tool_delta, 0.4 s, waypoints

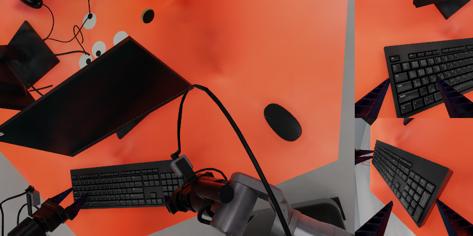R -376 813 -129, -79 61 3, 54 67 51, 83. L -752 825 -168, 27 74 61, 96 -27 -10, 88. Camera 862, -42 90 8, 91 42 0

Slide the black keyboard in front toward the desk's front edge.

R503490498502500501501 L505510500498501500499
